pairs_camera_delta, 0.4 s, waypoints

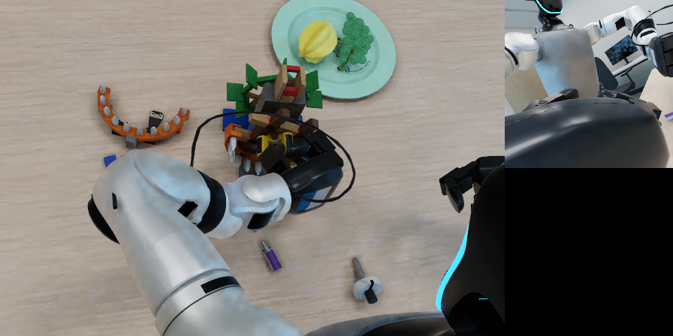R 284 58 644, -69 35 -64, -73 -34 59, 21, tips -33 71 132, -34 98 125, -59 42 53. L 52 -27 707, -29 -56 77, 85 22 48, 14, tips 24 73 117, 24 96 119, 54 44 49. Camera 728, 19 -41 -89

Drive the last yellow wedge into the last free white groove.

R: position x=+0 y=+0 z=+0 rotation rx=-0.3 ry=+0.1 rz=-0.1 grip=+5 thumb thumb_x=+0 thumb_y=+2 thumb_z=+0 index index_x=+0 index_y=+0 index_z=+0 | L: position x=+0 y=+0 z=+0 rotation rx=+0.2 ry=+0.0 rz=-0.2 grip=+18 thumb thumb_x=+0 thumb_y=-1 thumb_z=+0 index index_x=+0 index_y=+1 index_z=+0
